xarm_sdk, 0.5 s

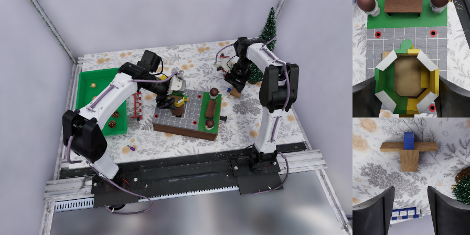R 385 -323 74, 3 4 -100, 82 -57 0, 52. L 265 11 199, -14 -77 -62, -95 29 -14, 67. Camera -167 44 881, 46 -3 -89, -11 -99 -2
right.set_servo_cartesian([384.5, -323.3, 73.7, 180.0, -3.0, 55.5])
right.set_gripper_position(518)
left.set_servo_cartesian([264.7, 10.6, 198.8, -167.0, -50.6, -117.3])
left.set_gripper_position(664)

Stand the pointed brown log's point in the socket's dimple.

right.set_servo_cartesian([384.5, -323.5, 73.7, 179.9, -3.0, 55.5])
right.set_gripper_position(514)
left.set_servo_cartesian([277.3, 3.3, 160.3, -162.7, -51.3, -121.1])
left.set_gripper_position(267)
